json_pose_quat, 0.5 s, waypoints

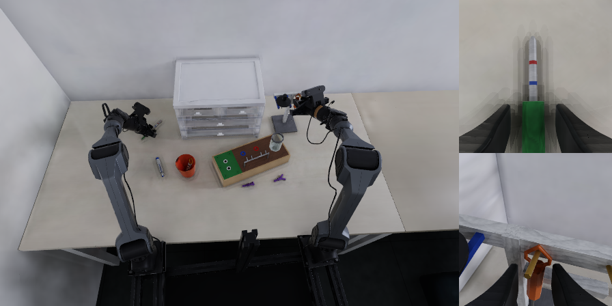R 539 -295 179, 83 31 -47, 35 -94 0, 26. L 535 345 20, 38 -31 -87, -61 -79 1, 37. Camera -159 30 990, 50 -3 -87, -5 -100 1
{"right": {"position": [0.539, -0.295, 0.179], "rotation": [0.093, -0.843, -0.152, -0.508], "gripper": 0.026}, "left": {"position": [0.535, 0.345, 0.020], "rotation": [0.086, 0.916, -0.313, 0.237], "gripper": 0.037}}

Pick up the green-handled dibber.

{"right": {"gripper": 0.027}, "left": {"position": [0.539, 0.342, 0.018], "rotation": [0.084, 0.914, -0.315, 0.241]}}
